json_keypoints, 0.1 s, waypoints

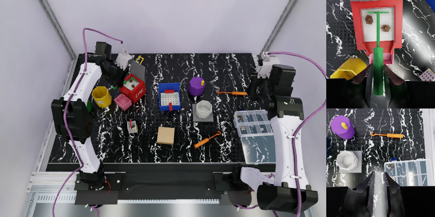R 296 -327 288, 81 0 -58, 1 -100 0, 11. L 429 230 159, 40 -34 -85, -66 -75 -1, 16. Camera -176 11 952, 51 1 -86, 0 -100 -1
{"right": {"points": [198.8, -327.3, 357.7, 296.3, -311.4, 287.8, 296.5, -342.2, 287.8]}, "left": {"points": [381.0, 270.6, 260.9, 417.3, 216.2, 158.6, 440.9, 242.9, 159.0]}}

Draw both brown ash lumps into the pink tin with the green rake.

{"right": {"points": [198.4, -327.5, 358.4, 295.8, -311.6, 288.6, 296.0, -340.9, 288.4]}, "left": {"points": [361.4, 284.0, 257.5, 401.6, 236.7, 154.4, 414.4, 252.0, 154.3]}}
